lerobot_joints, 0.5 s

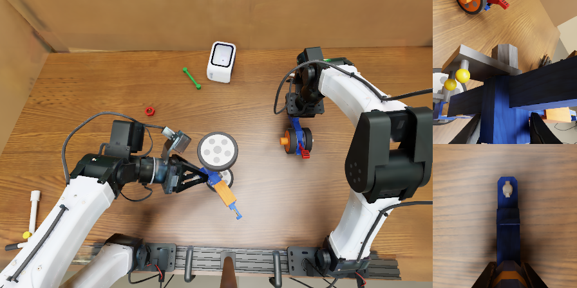R joints 6 120 91 -55 0 5, 426 -209 73, 13 0 -99, 3 -100 0, 20. L joints -8 65 41 -45 59 13, 190 76 195, 6 -88 -48, -59 -42 69, 33. Camera 42 6 748, 38 5 -92, 2 -100 -5
{"right_j1.pos": 5.9, "right_j2.pos": 119.8, "right_j3.pos": 90.9, "right_j4.pos": -55.5, "right_j5.pos": -0.2, "right_j6.pos": 5.5, "right_grip.pos": 20, "left_j1.pos": -8.0, "left_j2.pos": 64.8, "left_j3.pos": 40.6, "left_j4.pos": -44.5, "left_j5.pos": 58.5, "left_j6.pos": 13.2, "left_grip.pos": 33}

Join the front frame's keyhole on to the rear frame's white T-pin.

{"right_j1.pos": 6.0, "right_j2.pos": 119.3, "right_j3.pos": 90.7, "right_j4.pos": -56.7, "right_j5.pos": -0.4, "right_j6.pos": 5.1, "right_grip.pos": 0, "left_j1.pos": -11.4, "left_j2.pos": 75.4, "left_j3.pos": 57.8, "left_j4.pos": -59.9, "left_j5.pos": 43.3, "left_j6.pos": -24.9, "left_grip.pos": 12}
